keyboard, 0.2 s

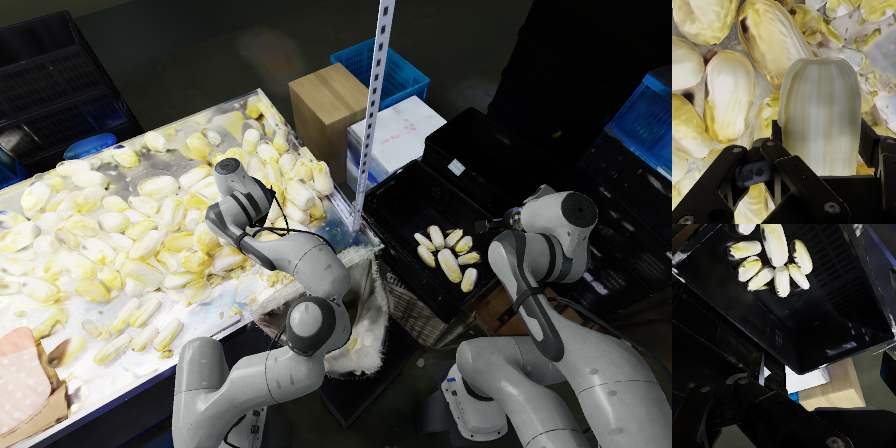R 420 872 534, -5 90 44, -100 -2 -8, 87. L -337 1061 659, -9 100 4, -21 2 -98, 58. Camera 1242, -2 84 53, 100 3 0

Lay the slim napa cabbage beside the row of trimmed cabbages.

L> a14 f2 s24 q2 l1 x39
